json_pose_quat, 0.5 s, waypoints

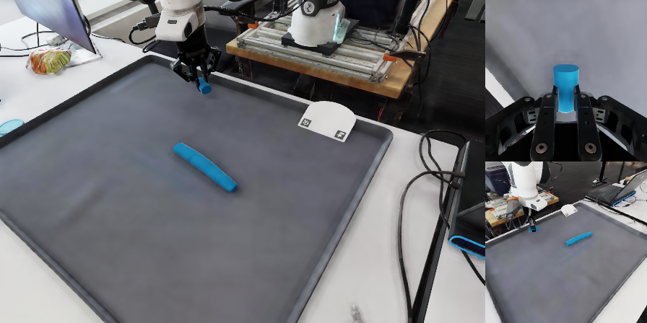R 387 -139 49, -9 -3 -100, 88 -46 -7, 19. Camera 892 379 474, -54 -44 -72, -57 82 -6
{"arm": {"position": [0.387, -0.139, 0.049], "rotation": [0.013, -0.854, -0.519, 0.046], "gripper": 0.019}}

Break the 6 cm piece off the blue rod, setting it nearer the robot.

{"arm": {"position": [0.370, -0.133, 0.030], "rotation": [0.001, -0.846, -0.532, 0.001], "gripper": 0.000}}
